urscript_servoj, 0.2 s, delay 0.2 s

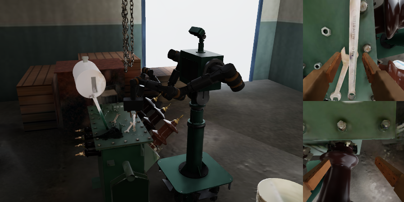R joints 113 -83 72 120 9 -124 -155, 359 -436 43, 28 -1 -96, -4 -100 0, 72. L joints -142 -124 148 -38 -37 84 45, 488 -78 56, -5 -20 -98, -96 27 0, 32. Camera 986 1678 838, -32 -88 -34, -94 34 0
servoj([1.9682, -1.4537, 1.2501, 2.0886, 0.1631, -2.1593, -2.7058]) # right
rq_move(0) # right
servoj([-2.4825, -2.1689, 2.5774, -0.6665, -0.6507, 1.4599, 0.7881]) # left
rq_move(143) # left

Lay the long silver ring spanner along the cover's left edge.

servoj([1.9710, -1.4503, 1.2546, 2.0889, 0.1667, -2.1616, -2.7086]) # right
servoj([-2.4351, -2.2061, 2.5153, -0.5830, -0.5625, 1.4161, 0.8455]) # left
rq_move(255) # left
